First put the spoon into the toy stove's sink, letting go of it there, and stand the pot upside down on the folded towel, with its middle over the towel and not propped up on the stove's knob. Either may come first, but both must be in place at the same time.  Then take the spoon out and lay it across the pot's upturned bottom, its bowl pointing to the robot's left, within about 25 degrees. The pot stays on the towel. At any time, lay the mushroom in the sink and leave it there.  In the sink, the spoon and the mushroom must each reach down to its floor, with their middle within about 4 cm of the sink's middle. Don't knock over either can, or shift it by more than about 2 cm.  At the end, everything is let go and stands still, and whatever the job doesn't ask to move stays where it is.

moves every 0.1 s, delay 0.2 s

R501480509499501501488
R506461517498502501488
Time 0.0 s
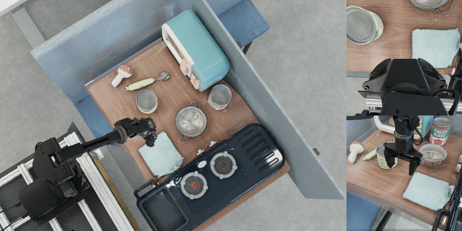C581 R474852293495600500445497583051

R509456532499504501493
R509462541498505502500
R508478542497504503500
R507495540496504504500
R506501536496504505500
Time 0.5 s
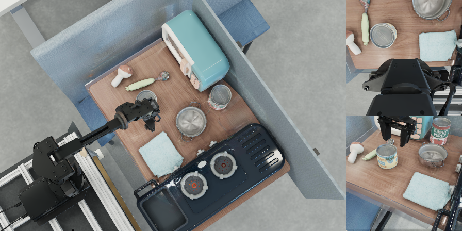C581 R476835305489599498452497588040

R506503537497504505500
R507504538496505505500
R506506538496505505500
R506515535497504504500
R505523532497504504500
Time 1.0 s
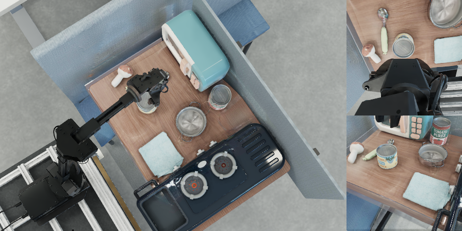C581 R478834323480598493462498592040

R504526528497504504500
R503531521498503503500
R503534515498502502500
R503531512
R504525510
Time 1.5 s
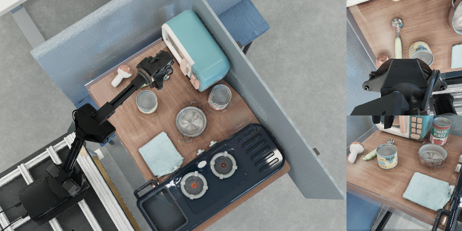C581 R480844335472596490468500595040

R502521507500501499500
R502518505
R501516504
R501514504
R501511504
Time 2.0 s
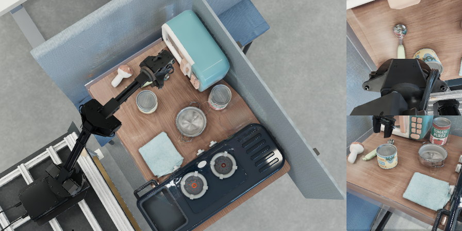C581 R480853338471595489469501595040

R501512503
R501513502
R501512502
R500511502500501500500
R501508502
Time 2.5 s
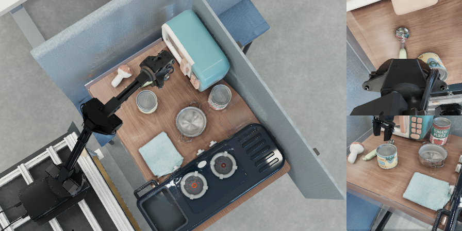C581 R480856339471595490469501595040

R501506501
R502504502
R502504502
R502504502
R502504501
R502502501
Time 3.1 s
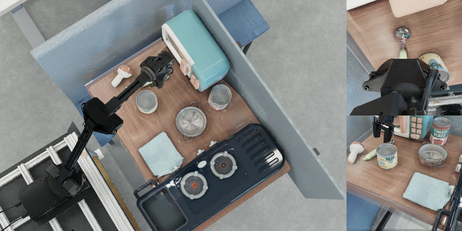C581 R479858339470595490470501595040

hold
hold
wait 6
R497511499
R494523498
R491525496
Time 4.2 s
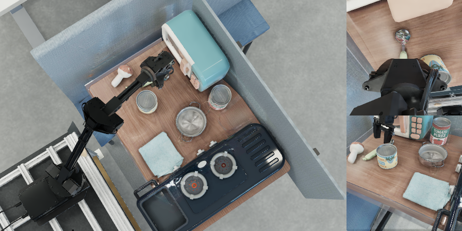C581 R480859340472595491470500595040

R492521496
R496510498500499501460
R497503500500499501460
R499500500500499501475
R499501499500499501482
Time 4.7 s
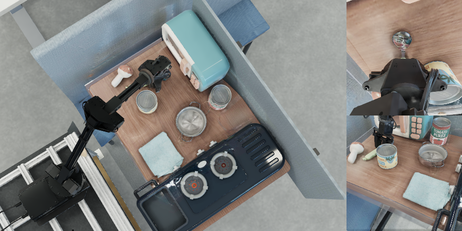C581 R478868339472595490471501596022

R499500500500499500482
R499500500500499500482
R500486500
R499473500
R500465500
R500459500
R501473501
R501488500
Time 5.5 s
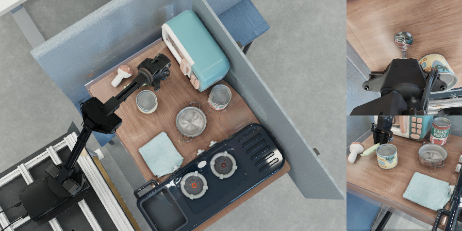C581 R477861339470595489469501595018

R500496499
R500497499
R500498499
R501498500
hold
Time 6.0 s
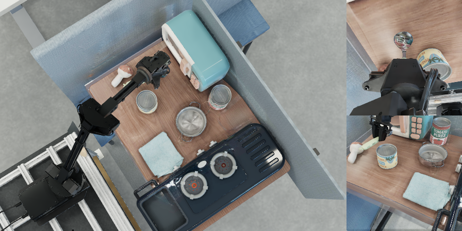C581 R477856339471595490470500595018

hold
hold
hold
R501479490499497501490
R503457481499493501490
R505451471499488500490
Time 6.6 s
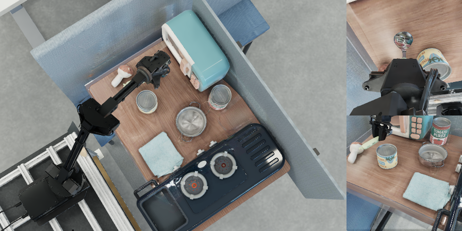C581 R476855339470595489469501595018

R508457464499484499490
R509474460498483500490
R508487460497483501490
R504495473497489501490
R504498472497489501490
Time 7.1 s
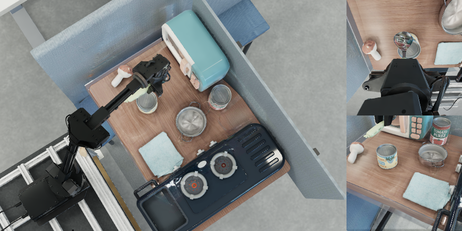C581 R478837327474595482449502586018

R505499466497484502490
R504501474498489501490
R505501473498489500490
R505501467498483501490
R504501475499489500490
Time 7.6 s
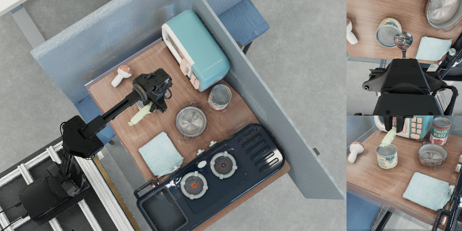C581 R479835311476592469430506571018

R506500474499490500490
R507501467498483500490
R505501475498488500490
R505501474498489500490
R506502468497484501490
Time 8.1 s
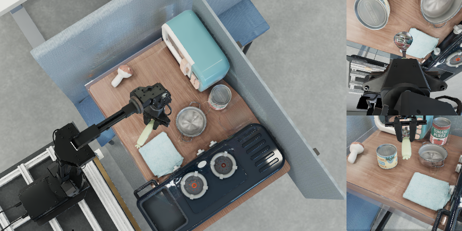C581 R481835298483591461415506552018

R504501475498489500490
R505501473499489500490
R506501467498483501490
R504501474498488501490
R504500473499489500490
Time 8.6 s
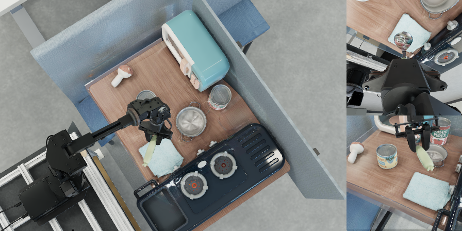C581 R483835284492589454405507530018

R506502467498483501490
R504501474498489500490
R504501473498489500490
R505501468497483501490
R503501474498489501490
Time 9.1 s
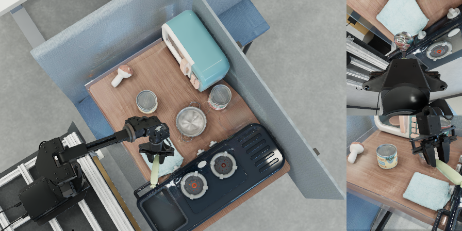C581 R485835271501587451401506510018

R504501473498489500490
R506502467497483501490
R502501473498489501490
R503500473498489500490
R505501467497483501490
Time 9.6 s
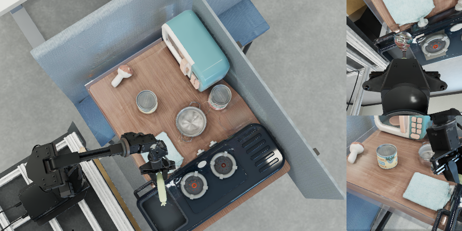C581 R488835257511585449401505486018

R503501473498489501490
R502504472498490500490
R505507469497484500490
R502506472497489501490
R500515475498493501490
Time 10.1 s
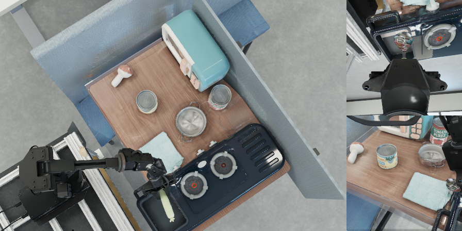C581 R490836245523584450407503463018

R502524476498490501490
R501528475498490502490
R499532482499494503490
R498532490500497502490
R498528495
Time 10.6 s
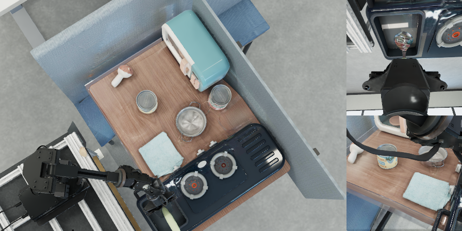C581 R492843234532581451414503449018

R498524498
R499519499
R498517500
R498514500
R497512500
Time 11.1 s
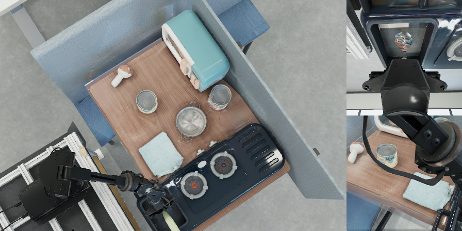C581 R492853231532581451415501447018

R498510501
R499511501
R499512501
R498512501
R498509502501498501525
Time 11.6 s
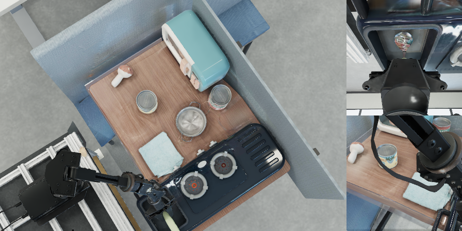C581 R492856231532581450415501448018

R498506502501498502525
R498504502501498501520
R499504501
R499503501
R499504502
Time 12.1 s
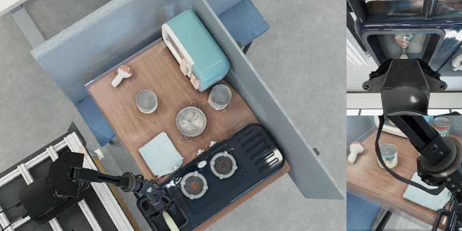C581 R492859231532580450415501447041

R498503501
R499502500
hold
hold
hold
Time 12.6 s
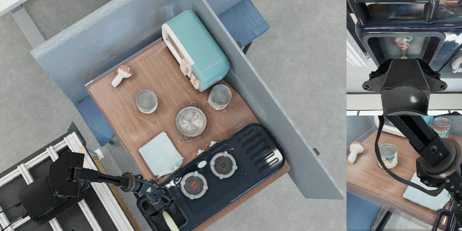C581 R492859231532581451416501446041

hold
R495485510501500501500
R490470521502500501500
R495466530507501503492
R502471538513500506492
R507479537516501507495
R508484534516501507500
R507489530515501508500
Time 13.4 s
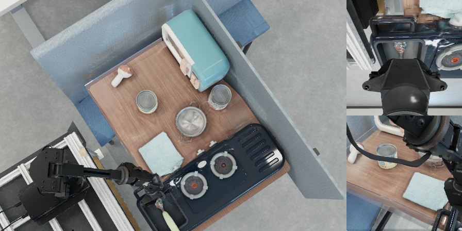C581 R488851241524589461414500448035

R506493529516501509500
R505497528516500509500
R504500527516500510500
R503500527516501510500
R504499527517501510500
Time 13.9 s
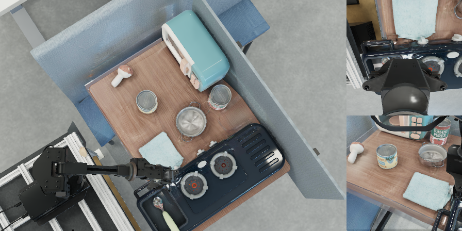C581 R492846256511599488412504452034

R503500527517500510500
R503500527516500510500
R504499527516500510500
R504499527517500510500
R503500527517500510500
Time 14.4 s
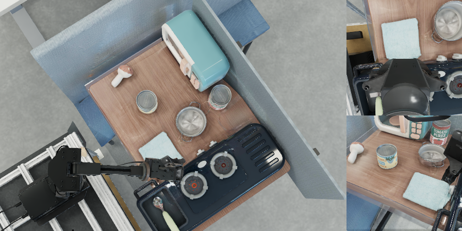C581 R494846270494598520410503457034

R502499527517499510500
R503499528517500510500
R503499528517500509500
R503502530517499509500
R503503531518499510500
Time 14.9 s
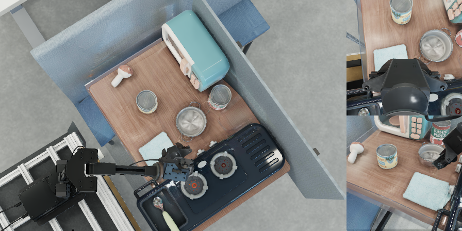C581 R496846282481586548408501461034

R503505531516499509500
R502506528513499507500
R501505524511498506500
R500502515507498504500
R500504510505498502500
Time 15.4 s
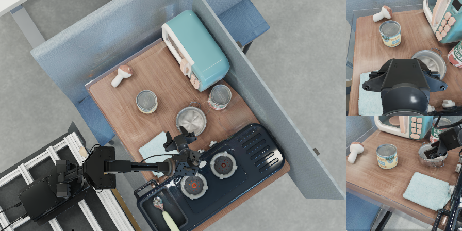C581 R499849295472568568407498464034

R499505509505498501500
R499507509504498502500
R499506508504498501500
R500505508504498501500
R500504508503499501500
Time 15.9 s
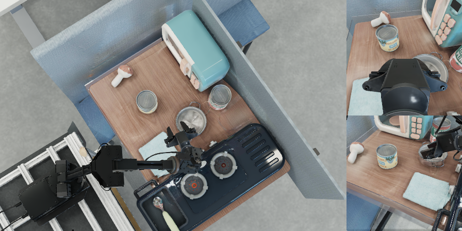C581 R499852299469562572407497463034

R500504507503499501500
R500504507503499500500
R500501506
R500498504
R500497503
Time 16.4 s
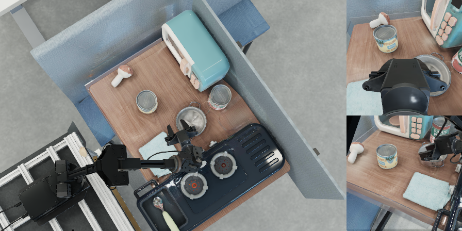C581 R499855301468559574407496463034

R500497503
R500498503
R499499502
hold
hold
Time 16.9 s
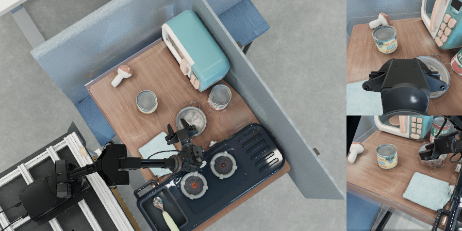C581 R499855302468558575407497462034

hold
R501511500
R500521500
R499523500
R500521500
R500512500499500501466
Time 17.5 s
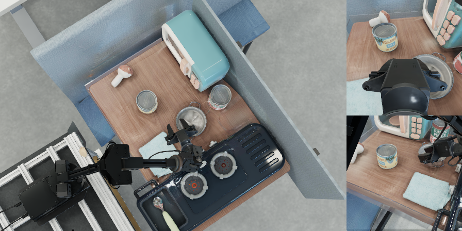C581 R499858302467557575408498461034

R500505500499500500466
R501501499500500499480
R501501499500500500493
R500501500499500500493
R500501500499500500493
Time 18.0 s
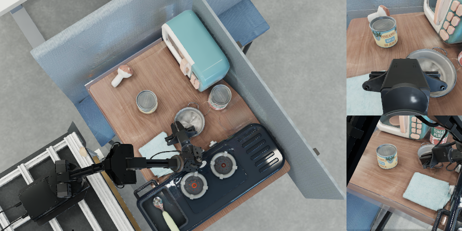C581 R499862302466557575408497461007

R500489499
R500476500
R501467500
R501463500
R499476499
R500488499
R499495499
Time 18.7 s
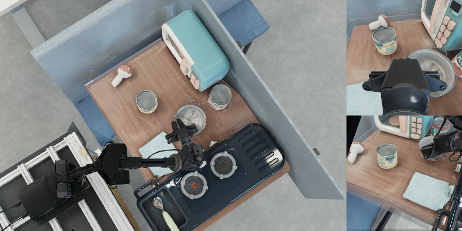C581 R499853303468557575408498462007

R499497499
R499496499
R500497499
R500498499
hold
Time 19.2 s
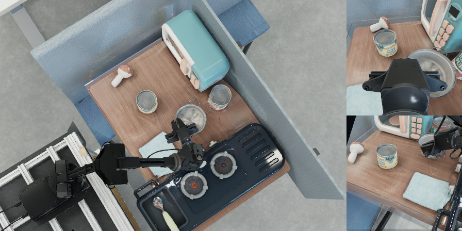C581 R499852303467557575408498462007

hold
R497500496493500497493
R494501493486500493493
R494499492483500490493
R492501492482500490493
R491502493482500491493
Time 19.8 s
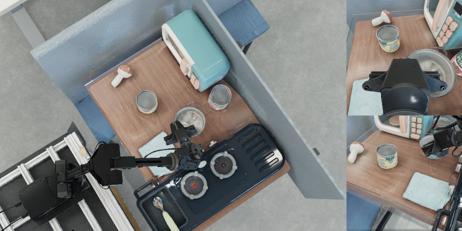C581 R498851300470568567408498461007

R493501493483500491493
R493501493483499491493
R493501493483499490493
R492502493483499490493
R492501493483499490493
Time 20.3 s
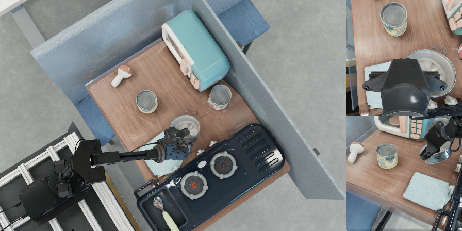C581 R494852294481589541408498461007

R492501492482499491493
R493501494483499490493
R493502494483499490493
R492502493483498491493
R492501494483498491493
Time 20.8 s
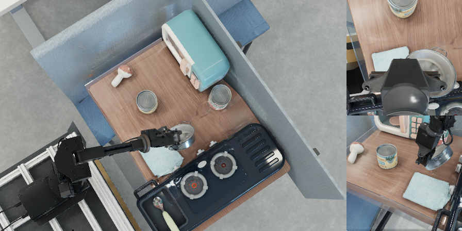C581 R491852289495599509408499461007

R492501494483498491493
R492501494483497490493
R492502494484497491493
R492502495484497491493
R492502494483498491493
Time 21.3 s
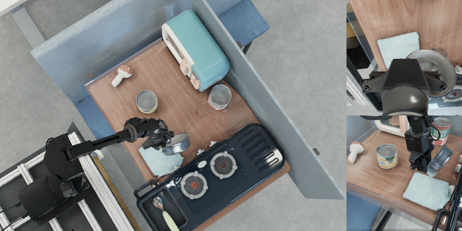C581 R487852284509597479408500461007

R491502494483498493493
R490502494483498493493
R490502492482498493493
R490503491481498494493
R490504492481498494493
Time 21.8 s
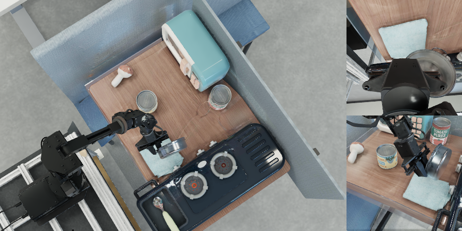C581 R485851279527582450409505459007

R490504491481498494493
R490504491481498493493
R490503491481498493493
R490503491480498494493
R490503491480499494493
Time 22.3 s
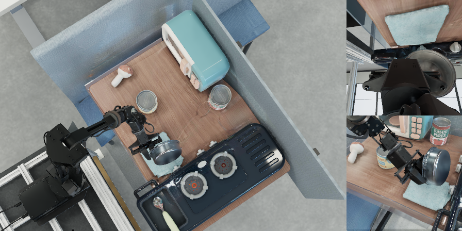C581 R481850275537560429409506458007

R490504491480499494493
R490505490480499494493
R493511493486499496493
R495516496492499499493
R497515498495499501493
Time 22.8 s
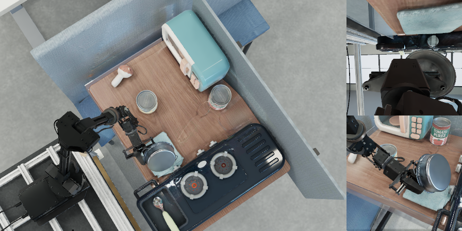C581 R477851270543527414410504457007

R498512498496499501493
R499509498
R498508499
R499509499
R499510499
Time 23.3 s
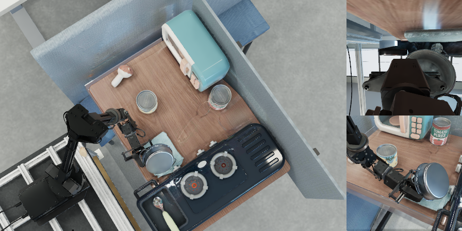C581 R476856269543521412410502457007

R499511500
R499508500
R500505501
R500503501
R500503500
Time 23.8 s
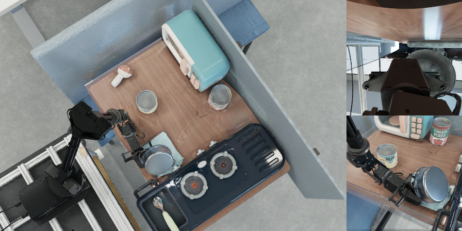C581 R475858269542519411410501457007

R500503500
R500503500
R499502500
R500502500
hold
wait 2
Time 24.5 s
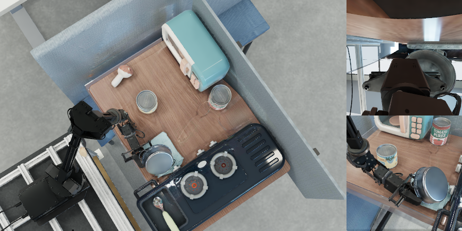C581 R475858269543519412410501456007

hold
R498502503500500500508
R497504505
R497504504
R498504505
R497504506
R497505506
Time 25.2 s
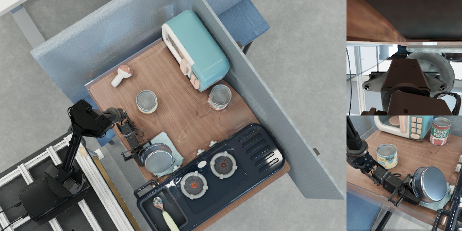C581 R475860270545519413411501455007

R496505505
R497504504
R498502502
R499501502
hold
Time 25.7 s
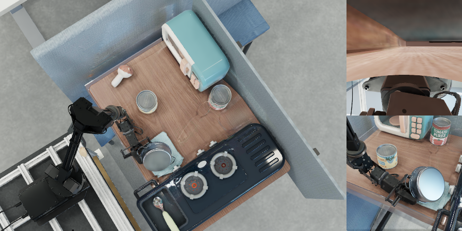C581 R474861272545519413411501455007

hold
R499500501500500500514
R499500500500500500508
hold
hold
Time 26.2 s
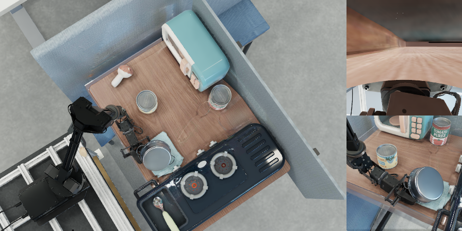C581 R474862273545519413411501454014

hold
hold
hold
R496500508
R492500516
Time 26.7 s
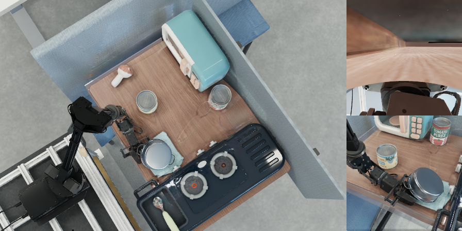C581 R474862273545519413411501454015

R490500521
R489499521
R493499514
R495499512
R494498512
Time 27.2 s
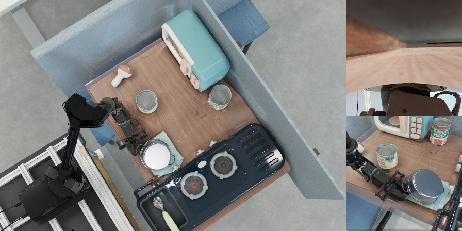C581 R470863280545521413411504455015

R494499512
R495499509
R496498507
R497498507
R496499507
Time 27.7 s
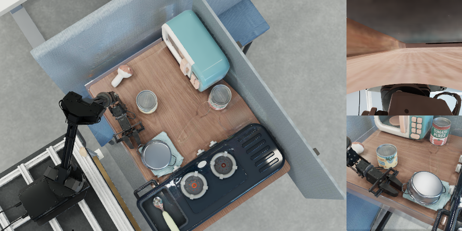C581 R468862285545521413411504455015

R496498507
R496498507
R498499505
R499499502
hold
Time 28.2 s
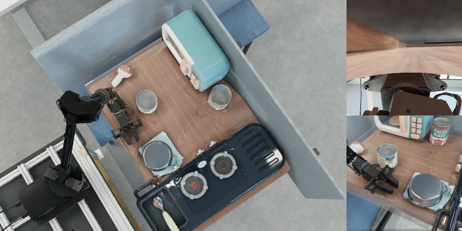C581 R467862288545521413411504455015

hold
hold
hold
hold
R498482502
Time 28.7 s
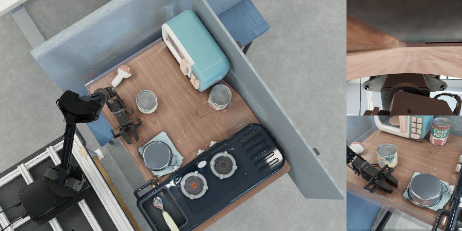C581 R466862288545520413411503455015

R497465505
R504468492506500502528
R511478477511499504528
R513484470511499506516
R516489467512500506500
